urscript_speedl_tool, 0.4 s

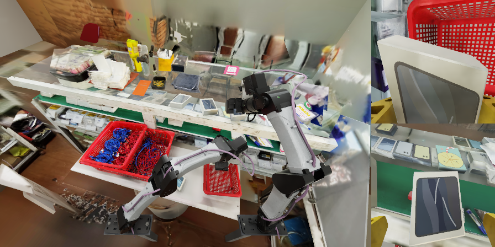R 251 473 516, 0 73 68, 100 0 0, 94. L 183 721 386, 13 92 38, -7 39 -92, 65. Camera 858, 0 75 66, 100 0 0

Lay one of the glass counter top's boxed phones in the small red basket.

speedl(in_tool([-0.017, 0.000, 0.091, 0.02, -0.21, 0.01]), a=5) # right
rq_move(0) # right
speedl(in_tool([-0.012, 0.047, 0.116, 0.00, 0.00, 0.00]), a=5) # left
rq_move(117) # left
